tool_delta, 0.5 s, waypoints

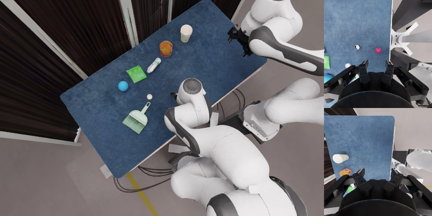R 361 829 496, 0 100 1, 62 1 -79, 85. L 115 993 241, 0 100 -1, 58 -1 -81, 56. Camera 1144, 1 97 24, 100 -1 0

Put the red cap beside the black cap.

L520506579500500500499
